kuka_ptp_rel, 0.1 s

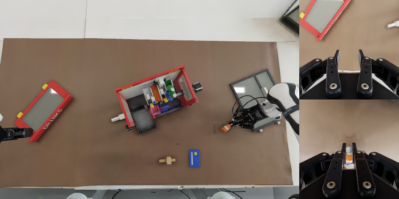R joints 1 24 -22 -114 33 94 18, 449 -435 15, -38 60 -71, -83 -56 -2, 13. L joints -13 -26 8 -117 4 93 -6, 421 419 341, 0 0 -100, 6 -100 0, 41. Camera 451 20 890, 14 -2 -99, 0 -100 2

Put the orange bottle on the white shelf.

R: PTP_REL {A1 1.83, A2 -4.54, A3 0.26, A4 -2.59, A5 -1.05, A6 2.47, A7 3.62}
R: GRIP(0.0)
L: GRIP(40.8)
